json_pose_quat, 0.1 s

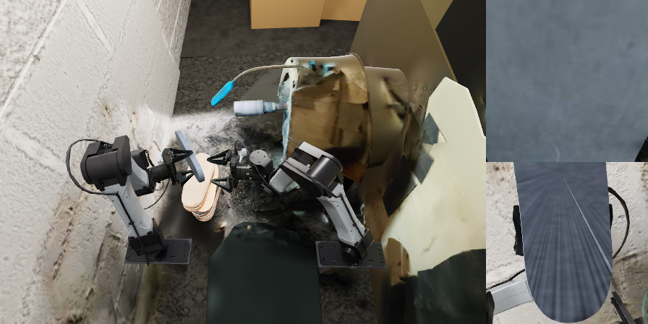R 267 145 422, 10 99 -10, -38 -5 -92, 98. L 308 232 402, 45 -88 -15, 38 4 92, 87. Camera -163 10 1274, 48 3 -88, 2 -100 -2
{"right": {"position": [0.267, 0.145, 0.422], "rotation": [0.664, -0.720, 0.178, 0.094], "gripper": 0.098}, "left": {"position": [0.308, 0.232, 0.402], "rotation": [0.650, 0.693, 0.309, 0.034], "gripper": 0.087}}

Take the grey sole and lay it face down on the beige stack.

{"right": {"position": [0.258, 0.167, 0.418], "rotation": [0.677, -0.714, 0.159, 0.078]}, "left": {"gripper": 0.060}}
